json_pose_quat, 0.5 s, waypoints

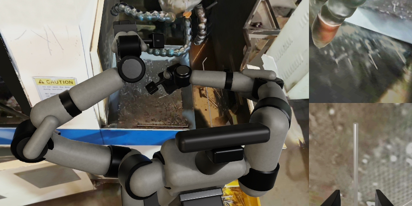R 421 -34 40, 3 -7 -100, 94 34 0, 27. L 394 156 372, 54 1 -84, -84 1 -54, 89. Camera -136 182 965, 47 -13 -87, -14 -99 7
{"right": {"position": [0.421, -0.034, 0.040], "rotation": [0.032, 0.575, 0.817, -0.022], "gripper": 0.027}, "left": {"position": [0.394, 0.156, 0.372], "rotation": [0.206, -0.677, 0.679, -0.196], "gripper": 0.089}}

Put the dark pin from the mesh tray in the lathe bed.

{"right": {"position": [0.421, -0.032, 0.021], "rotation": [0.031, 0.582, 0.812, -0.023], "gripper": 0.028}}
